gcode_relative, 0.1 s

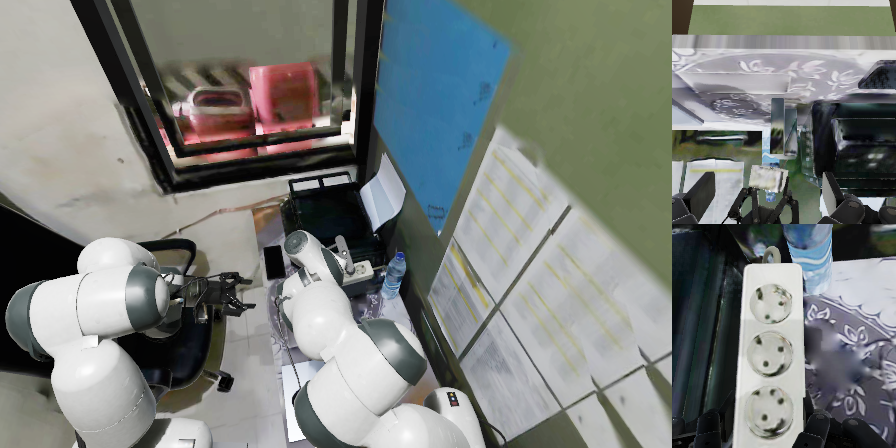R 541 -62 156, 30 -31 -90, -93 -31 -20, 56. L 475 207 144, 25 -86 -44, 96 27 0, 89. Camera -115 -54 1175, 66 0 -75, 2 -100 2

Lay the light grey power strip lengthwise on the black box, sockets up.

T1 G91 G1 X1.0 Y-1.2 Z-0.6 A0.1 B-0.3 C0.0 S15.8
